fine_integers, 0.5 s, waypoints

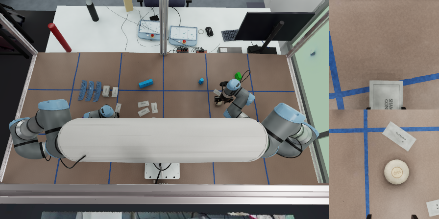R 427 -459 140, 0 0 -100, -5 -100 0, 58. L 281 368 47, 0 -1 -100, 98 -21 0, 45. Camera -160 4 1564, 35 -1 -94, -1 -100 1
42686,-45900,13985,-31376,724,9,5840,28114,36776,4673,24353,19751,-11,4544

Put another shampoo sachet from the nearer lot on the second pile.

42682,-45903,13984,-31380,726,13,5786,41255,38958,4662,28803,12452,3,2360
